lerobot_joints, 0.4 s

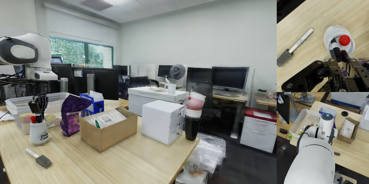R joints 5 -19 7 -157 4 135 49, 355 74 122, -7 -1 -100, 64 77 -5, 18. Camera 138 -597 360, 81 56 -19, 57 -82 3
{"j1.pos": 5.3, "j2.pos": -18.7, "j3.pos": 6.6, "j4.pos": -157.4, "j5.pos": 3.7, "j6.pos": 134.9, "j7.pos": 48.9, "grip.pos": 20}

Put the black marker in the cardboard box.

{"j1.pos": 4.6, "j2.pos": -24.1, "j3.pos": 6.0, "j4.pos": -153.5, "j5.pos": 3.6, "j6.pos": 125.5, "j7.pos": 47.9, "grip.pos": 0}
